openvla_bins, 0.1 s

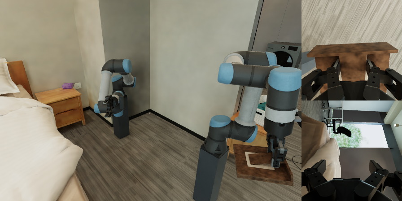R -289 60 1124, -13 36 -92, 1 -93 -36, 85. L 418 193 602, 14 92 38, -33 40 -85, 47. Camera 1338, 0 -91 -42

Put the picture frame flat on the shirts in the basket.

128 128 128 128 128 128 255 139 126 133 128 123 125 22
